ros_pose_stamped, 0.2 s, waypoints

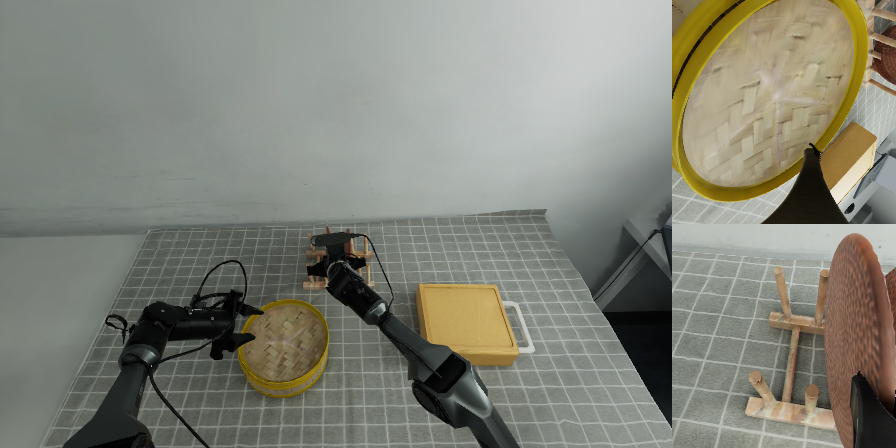R 558 52 152, 78 12 -61, 16 -99 2, 7. L 360 232 177, 39 -58 -71, 69 -33 65, 51. Camera -41 29 890, 70 1 -71, -1 -100 -3
right_pose: {position: {x: 0.5582, y: 0.0519, z: 0.1523}, orientation: {x: -0.895, y: -0.077, z: -0.439, w: 0.028}}
right_gripper: {position: 0.0069}
left_pose: {position: {x: 0.3605, y: 0.2318, z: 0.1770}, orientation: {x: 0.814, y: 0.439, z: 0.036, w: 0.378}}
left_gripper: {position: 0.0507}

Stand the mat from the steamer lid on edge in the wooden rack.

right_pose: {position: {x: 0.5593, y: 0.0459, z: 0.1266}, orientation: {x: -0.903, y: -0.071, z: -0.423, w: 0.021}}
right_gripper: {position: 0.0000}
left_gripper: {position: 0.0503}
